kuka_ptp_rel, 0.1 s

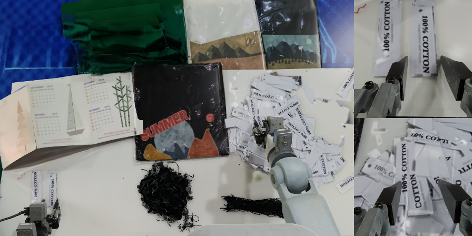R joints -77 75 17 89 17 -28 8, 440 -202 36, 67 6 -74, 9 -100 0, 47. L joints 109 -70 -50 -86 -19 6 18, 199 456 12, 64 2 -77, 4 -100 0, 40. Camera 102 71 1408, 25 0 -97, -1 -100 0

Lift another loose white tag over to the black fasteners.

R: PTP_REL {A1 0.51, A2 -1.12, A3 -1.58, A4 -0.79, A5 2.13, A6 1.05, A7 1.32}
R: GRIP(47.9)
L: PTP_REL {A1 -0.01, A2 -0.04, A3 0.07, A4 -0.01, A5 -0.01, A6 0.08, A7 -0.03}
L: GRIP(44.5)
